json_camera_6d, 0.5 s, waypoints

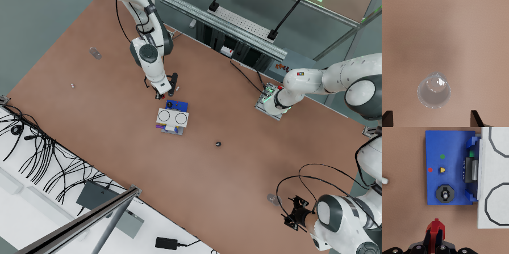R -177 -201 864, -5 21 98, -18 96 -22, 9. L 509 428 749, 1 19 98, -52 84 -16, 89. Camera 971, -1 -19 -98
{"right": {"position": [-0.177, -0.201, 0.864], "rotation": [0.982, 0.188, 0.008, -0.182, 0.959, -0.217], "gripper": 0.009}, "left": {"position": [0.509, 0.428, 0.749], "rotation": [0.855, 0.508, -0.103, -0.518, 0.840, -0.159], "gripper": 0.089}}

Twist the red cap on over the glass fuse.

{"right": {"position": [-0.149, -0.171, 0.905], "rotation": [0.984, 0.177, -0.036, -0.180, 0.966, -0.186], "gripper": 0.000}, "left": {"position": [0.509, 0.428, 0.749], "rotation": [0.856, 0.507, -0.103, -0.517, 0.841, -0.159], "gripper": 0.089}}
